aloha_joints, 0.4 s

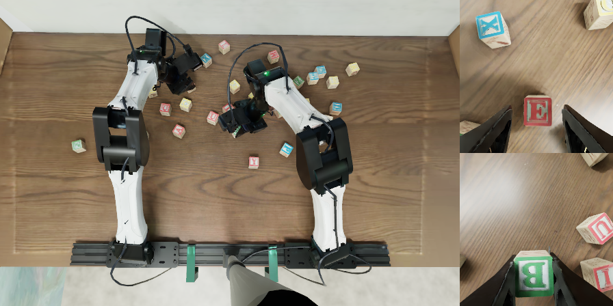R joints 21 130 103 -65 -31 -99, 366 -11 59, -22 45 -86, 87 50 4, 30. L joints -4 139 115 -45 25 49, 545 146 50, 29 -43 -85, -84 -55 -1, 49. Camera 29 18 909, 30 -1 -95, 1 -100 1
[-0.067, 2.421, 2.008, -0.794, 0.431, 0.856, 0.48, 0.370, 2.267, 1.797, -1.130, -0.533, -1.732, 0.29]

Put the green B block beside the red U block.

[-0.071, 2.473, 1.994, -0.751, 0.430, 0.851, 0.49, 0.368, 2.348, 1.782, -1.088, -0.530, -1.733, 0.18]
